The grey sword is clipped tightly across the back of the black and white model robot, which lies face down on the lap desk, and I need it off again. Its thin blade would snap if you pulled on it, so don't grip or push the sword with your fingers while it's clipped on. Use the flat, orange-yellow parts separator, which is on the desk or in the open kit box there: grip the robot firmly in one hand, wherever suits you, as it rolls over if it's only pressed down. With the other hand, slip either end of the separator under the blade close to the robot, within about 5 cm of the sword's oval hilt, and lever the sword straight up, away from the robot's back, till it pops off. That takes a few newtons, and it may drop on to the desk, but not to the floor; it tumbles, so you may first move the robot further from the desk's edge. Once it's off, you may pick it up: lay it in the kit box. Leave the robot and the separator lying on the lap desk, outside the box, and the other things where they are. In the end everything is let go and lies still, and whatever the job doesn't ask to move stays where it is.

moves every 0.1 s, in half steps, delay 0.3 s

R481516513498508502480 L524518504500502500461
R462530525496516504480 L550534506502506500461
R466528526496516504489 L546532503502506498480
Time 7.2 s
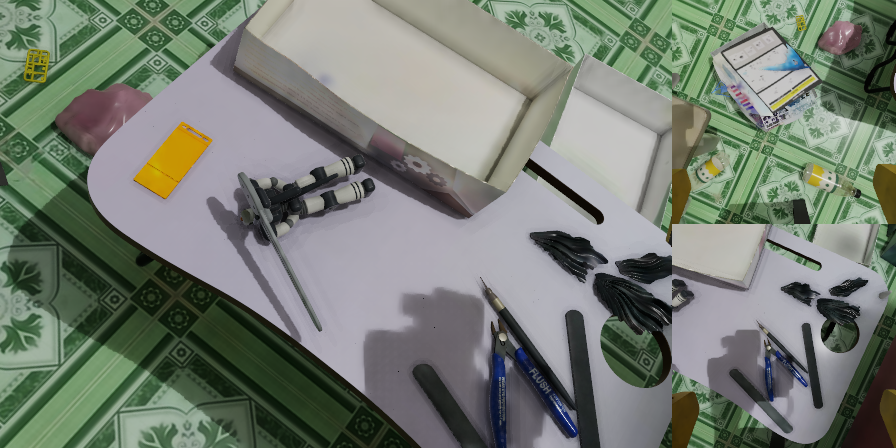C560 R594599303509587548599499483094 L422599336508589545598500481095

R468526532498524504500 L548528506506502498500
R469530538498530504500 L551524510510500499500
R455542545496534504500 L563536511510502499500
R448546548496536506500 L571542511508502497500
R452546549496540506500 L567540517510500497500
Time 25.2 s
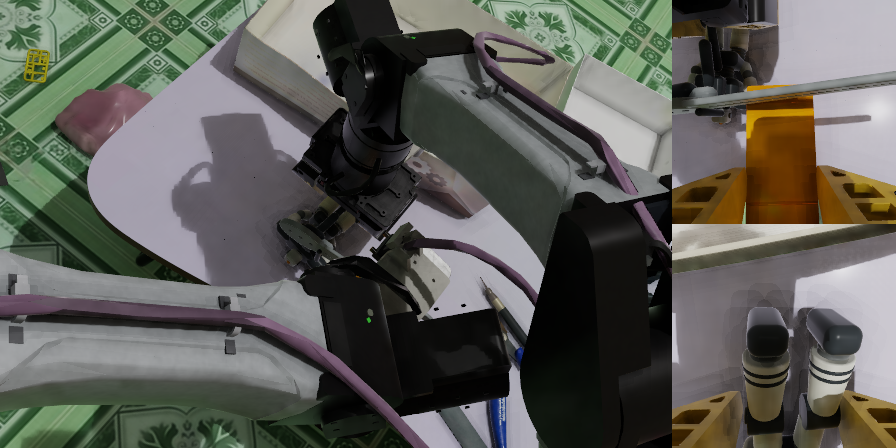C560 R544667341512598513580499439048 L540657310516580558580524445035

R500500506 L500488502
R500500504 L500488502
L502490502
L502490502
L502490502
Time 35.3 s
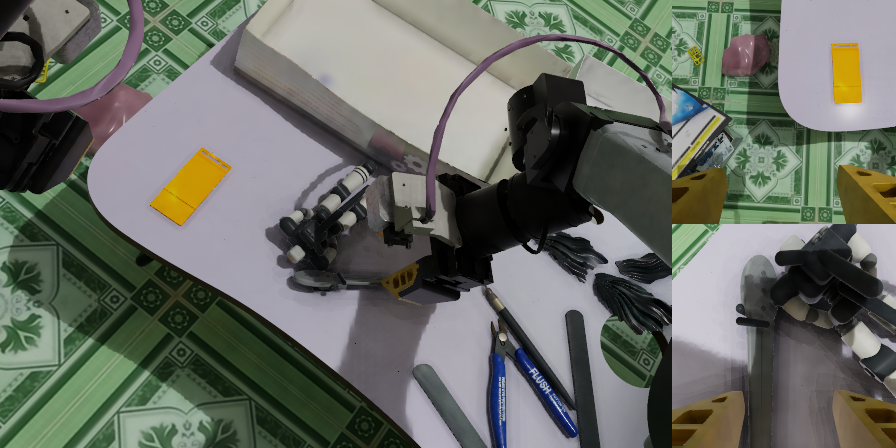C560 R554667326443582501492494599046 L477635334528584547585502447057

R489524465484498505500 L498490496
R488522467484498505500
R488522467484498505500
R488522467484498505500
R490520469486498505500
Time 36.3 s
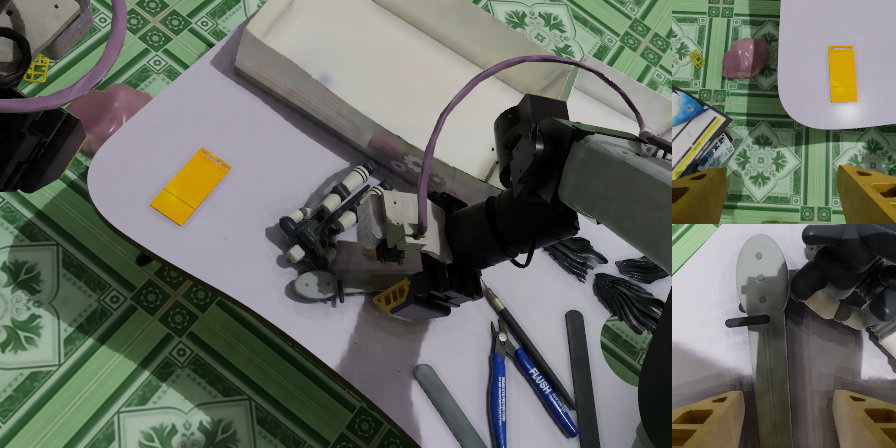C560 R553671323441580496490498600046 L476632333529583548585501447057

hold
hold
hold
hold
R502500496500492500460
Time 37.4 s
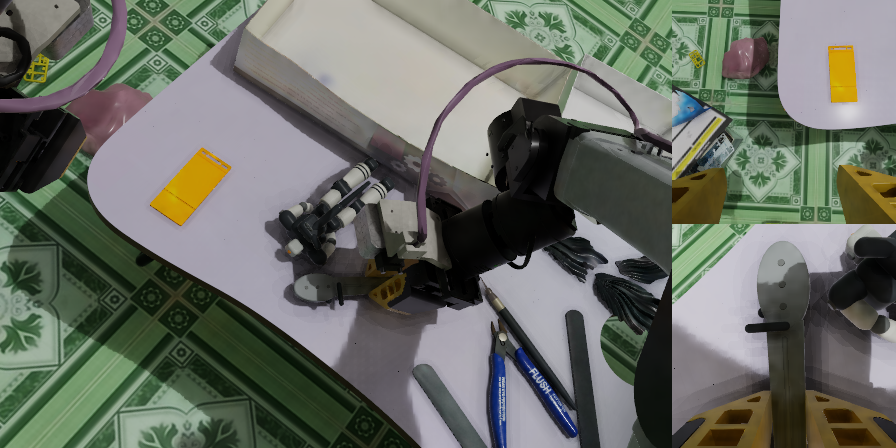C560 R553671320440580490484500599016 L476632333529583548585501447057

R504500504
R506472494
R507444483
R509400481
R509360489
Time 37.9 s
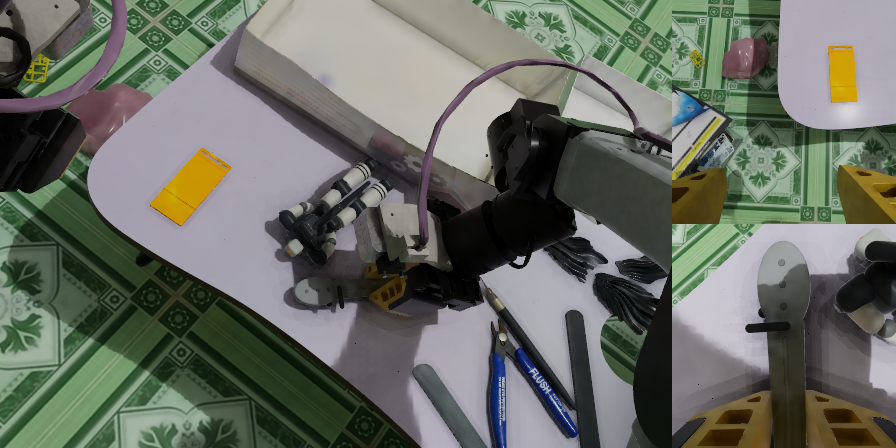C560 R553671320440580489482500598016 L476632333529583548585501447057

R508346495506502496490
R507354490
R508408479
R508450477492502497490
R508480479494502498490
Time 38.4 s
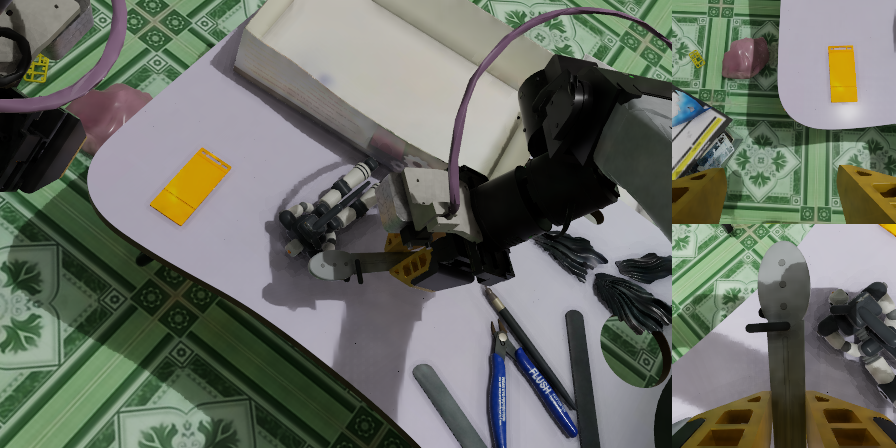C560 R553650321440580492481496598016 L476632333529583548585501447057

R507484488
R506486494
R506486496
R506486498
R506490498
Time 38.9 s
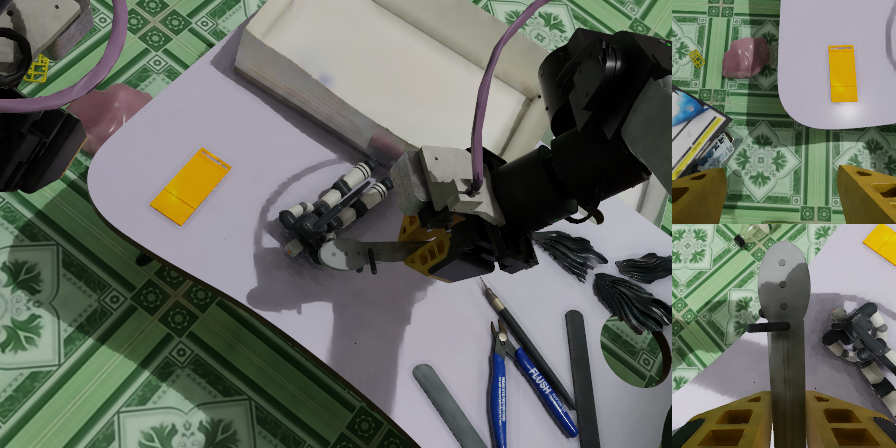C560 R553645318440579488481501598016 L476632333529583548585501447057

R506494500
R504500500
R502504500
hold
hold
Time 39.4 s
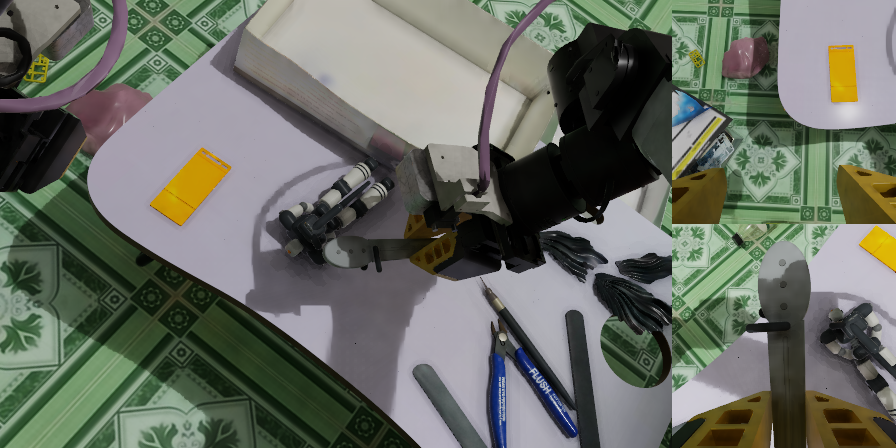C560 R553643318441580490482499598016 L476632333529583548585501447057

hold
R504496530500510502490
R506490559504520502490
R507488565504520502490
R506496577504526506490
R504504587501532508490
R500508578501528508490
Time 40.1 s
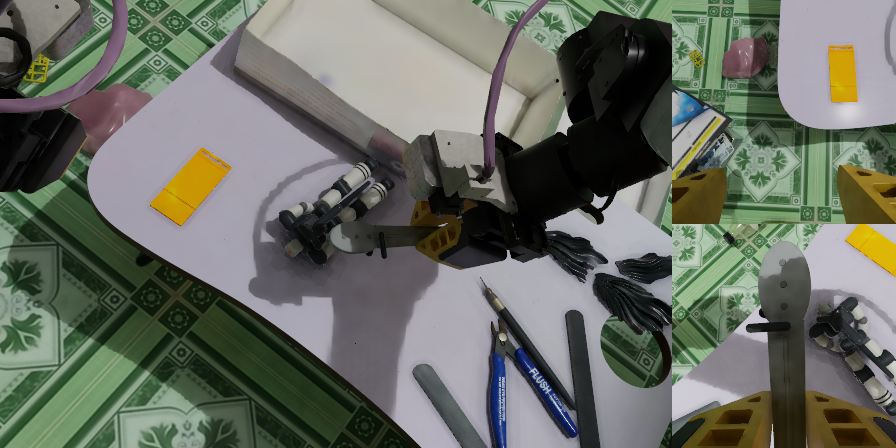C560 R555640323442581496488496599016 L476632333529583548585501447057

R499506588505530510490
R499504594507532511490
R500504604509534513490
R502506612511536513490
R501506614511536513490
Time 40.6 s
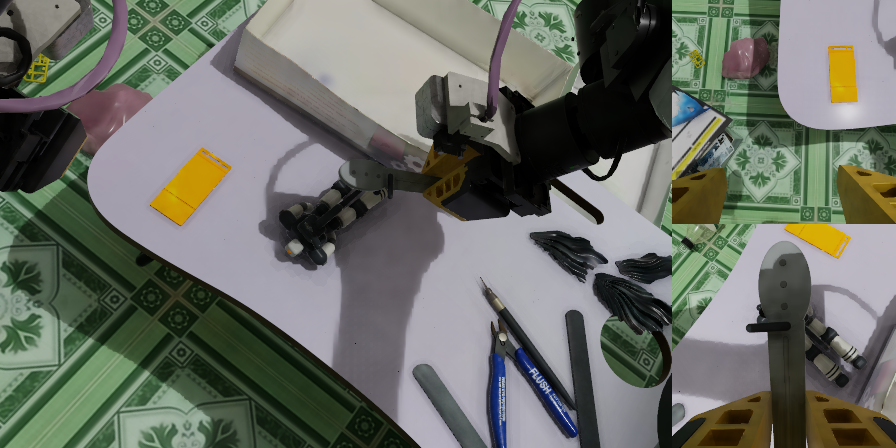C560 R557640337442581508507495600016 L476632333529583548585501447057

R503504617511536513490
R503504619511538513490
R505502621513538513490
R505504619513538513490
R507504621513538511490
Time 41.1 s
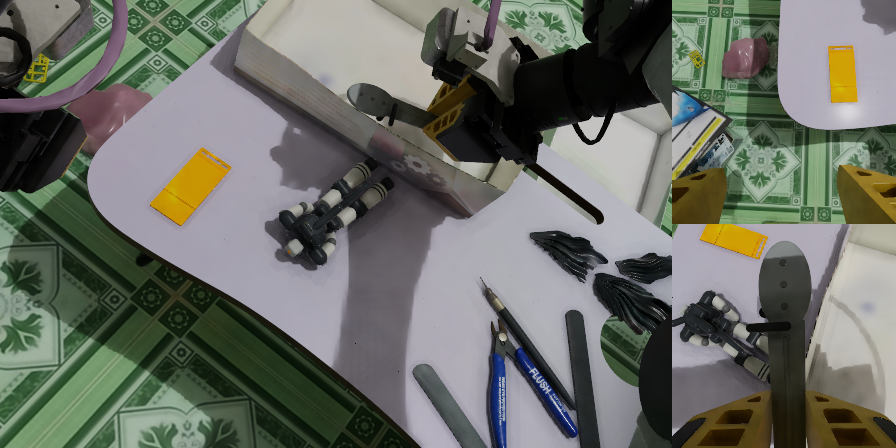C560 R558641352443579523526491596016 L476632333529583548585501447057

R507506623513538509490
R509506623514536507490
R511520621514538505490
R509532617514540505490
R504530587512530505490
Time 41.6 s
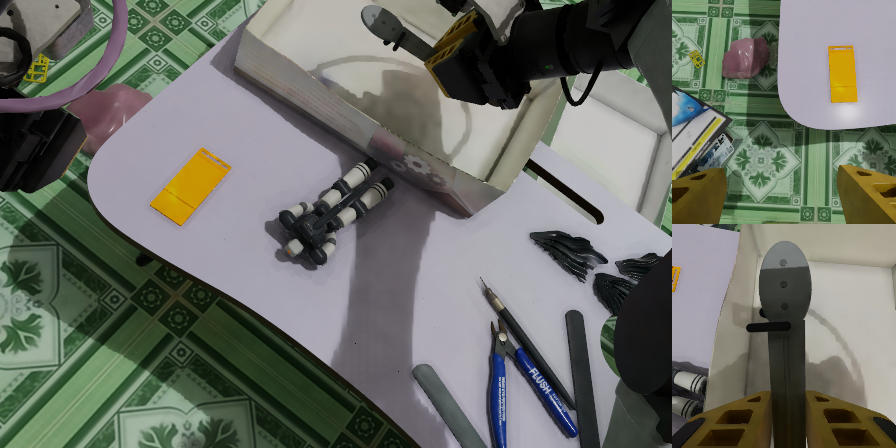C560 R560641370446575539548489587016 L476632333529583548585501447057

R497550566512520503490
R492564550514512501490
R491582541512508501490
R491568535510504501490
R491554537514502499490
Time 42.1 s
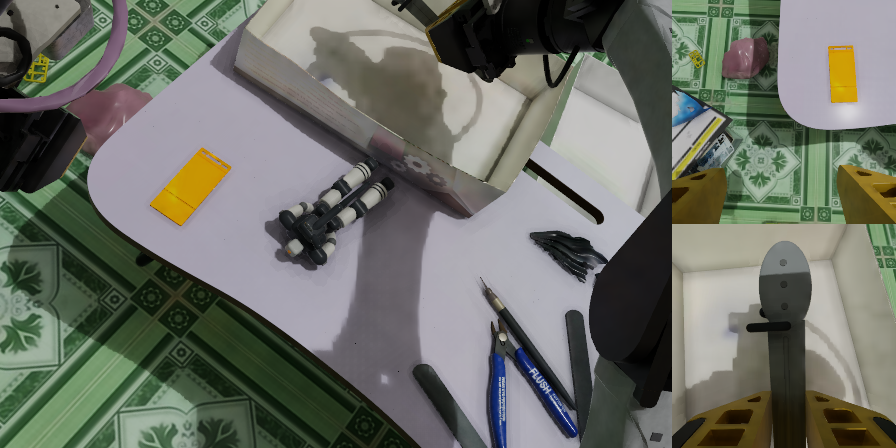C560 R562647381453573550563489577016 L476632333529583548585501447057

R489550535514500499490
R490556529512498499490
R488554527512498501490
R488552525510498501490
R488540525510498501490
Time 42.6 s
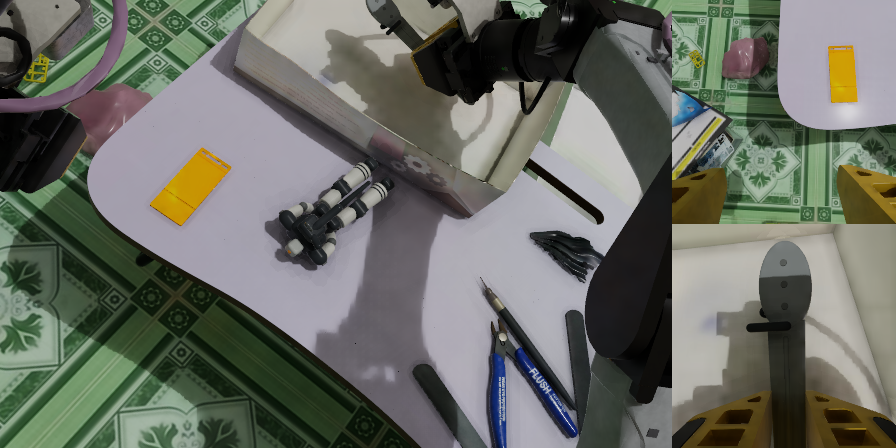C560 R563657382454573551565488575016 L476632333529583548585501447057

R488534525510498501490
R488532523510498501490
R487538519508498501490
R487542519506498500490
R487544519506498500490
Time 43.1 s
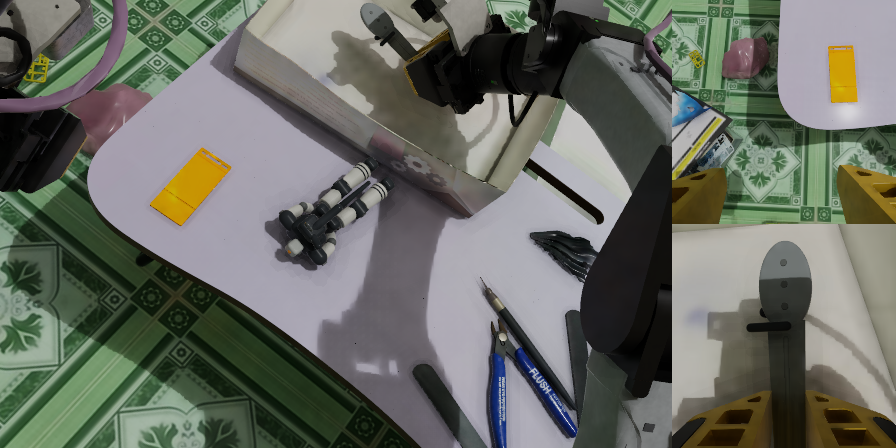C560 R563662383454572552565487575016 L476632333529583548585501447057

R487538519506498500490
R487530517506498500490
R487524517508498501490
R487522517508498501490
R487522517506498500490
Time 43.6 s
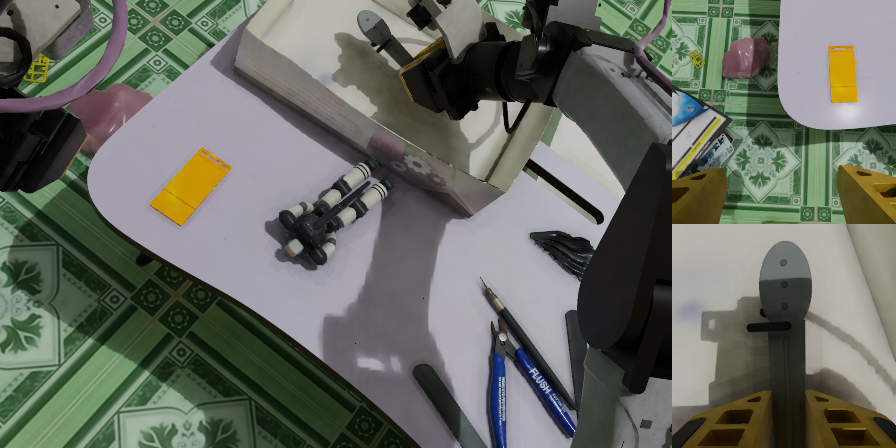C560 R563665383454572552565487575016 L476632333529583548585501447057

R487518517506498500490
R489516515506498500490
R493508514506498500490
R497498512
R500496506
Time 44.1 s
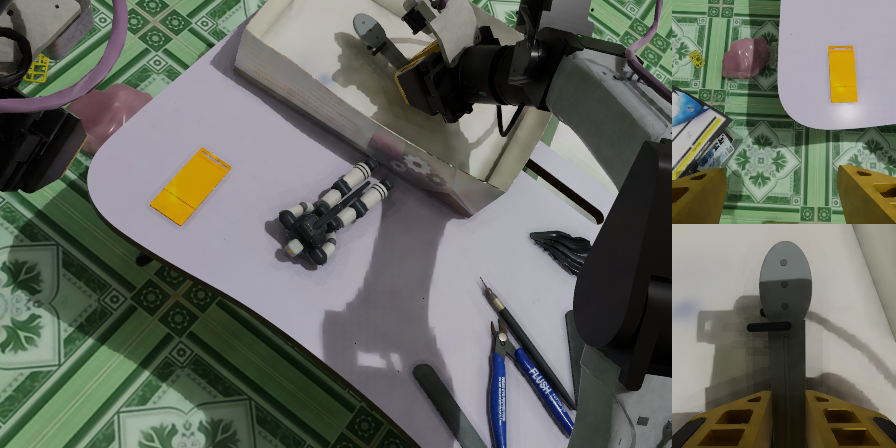C560 R561668384454572552565487575016 L476632333529583548585501447057

hold
hold
hold
hold
R500500500500500500529
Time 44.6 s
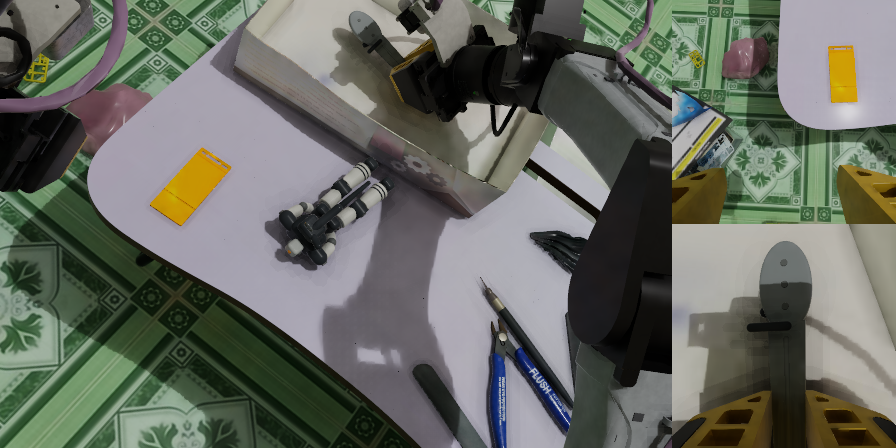C560 R561668386454571554565485575016 L476632333529583548585501447057

R500500500500500500529
R500500500500500500521
hold
hold
hold
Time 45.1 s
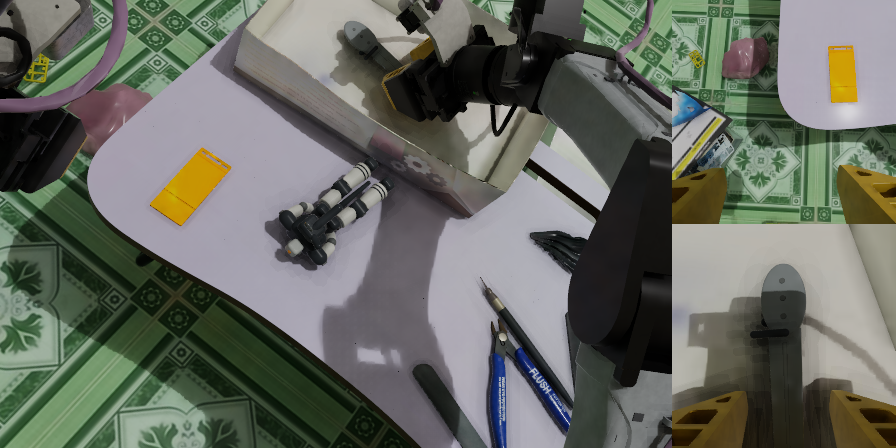C560 R561668386454571554565485575043 L476632333529583548585501447057

R500468500
R500436500
R500394500
R498360496
R500342476
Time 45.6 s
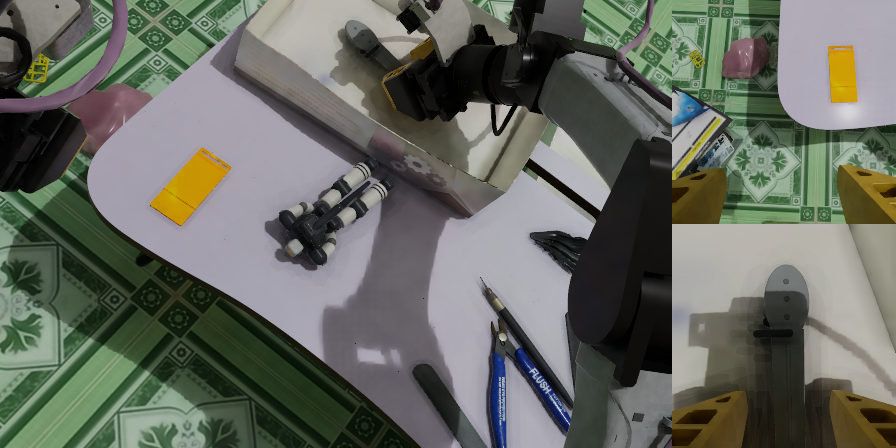C560 R561666386454571554565485575043 L476632333529583548585501447057

R501332456
R503348432
R504366422
R505408436
R505450454
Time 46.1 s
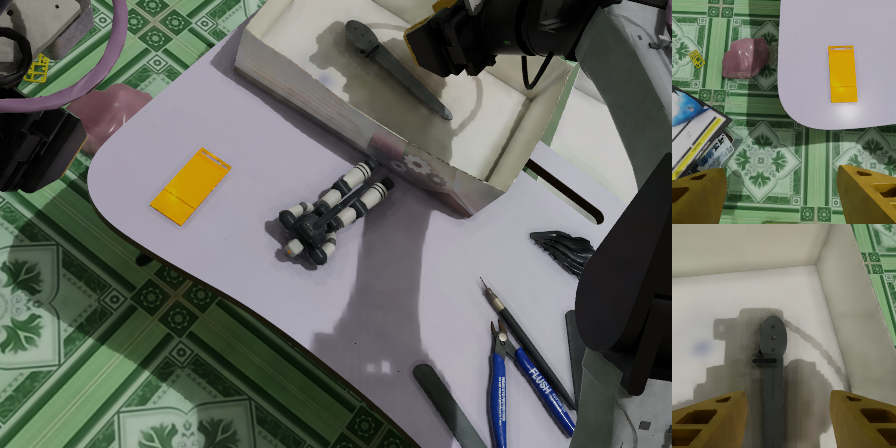C560 R561645385454570554565485575043 L476632333529583548585501447057

R506480472
R506494476
R505490480
R505486482
R503482484
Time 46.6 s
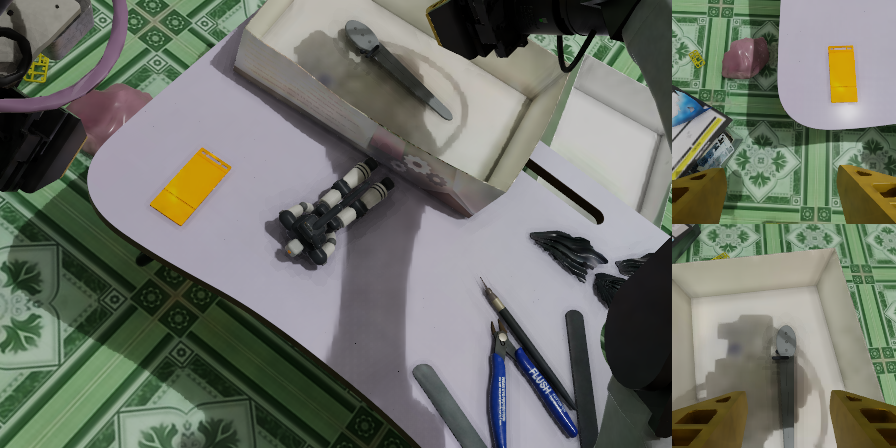C560 R561635380454570554565484575043 L476632333529583548585501447057

R503478490
R502476494
R502482500
R502494500
hold
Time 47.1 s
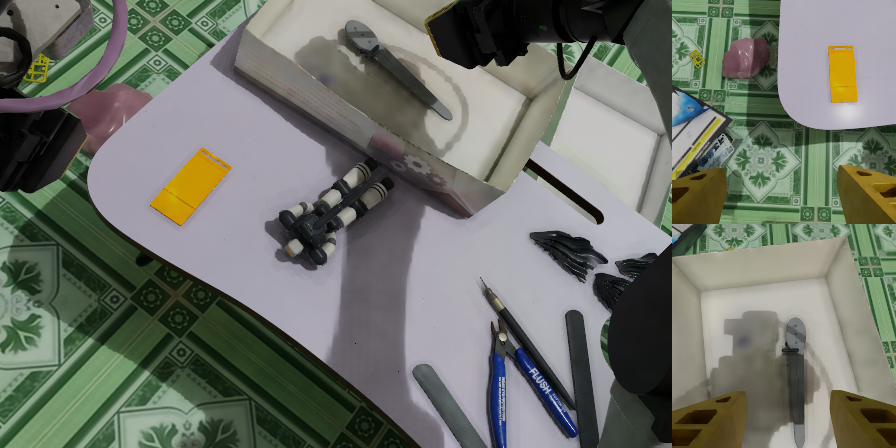C560 R561634377454571553564486575043 L476632333529583548585501447057

R502504502
R500504502
R500504502
R500504502
R500504502
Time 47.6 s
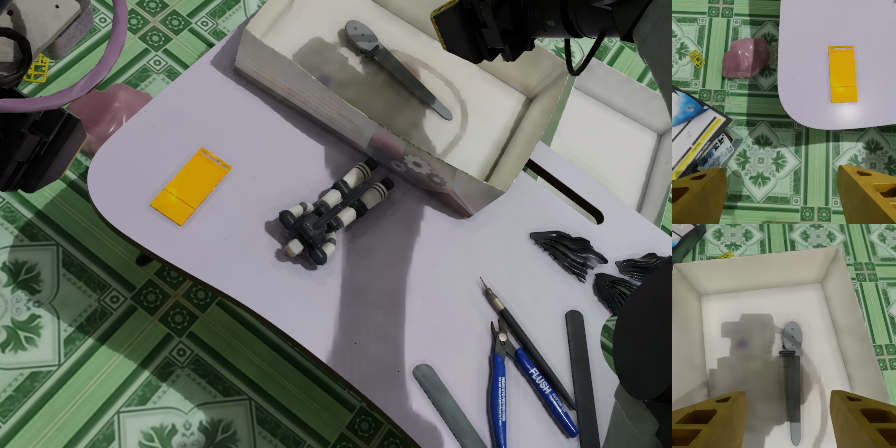C560 R561632377454571554564485575043 L476632333529583548585501447057

R500504502
R500504502
R500504502
R500504502
hold
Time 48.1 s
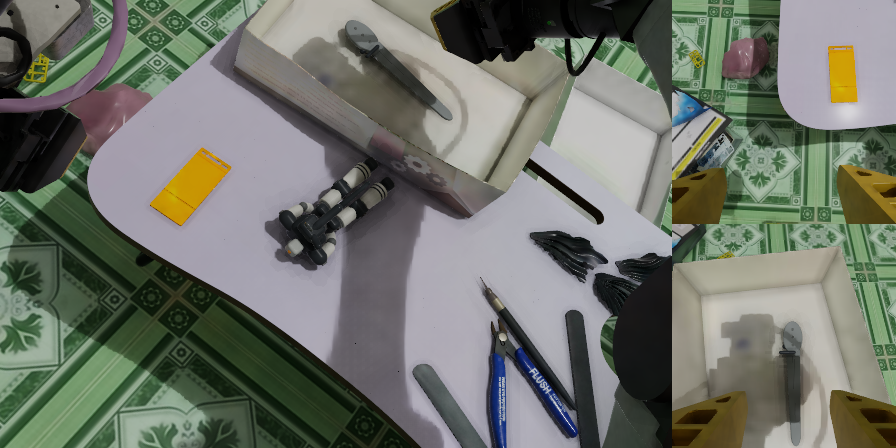C560 R561632377454571554564485575043 L476632333529583548585501447057

R500504502
hold
hold
hold
hold
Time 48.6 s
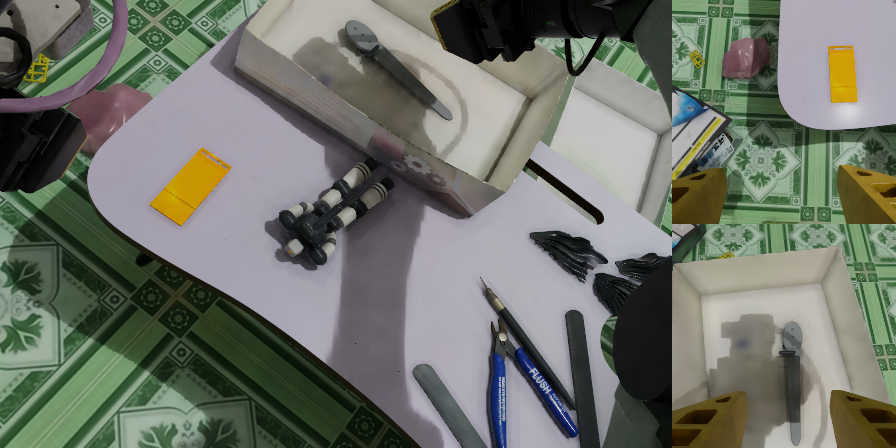C560 R561632377454571554564485575043 L476632333529583548585501447057

done
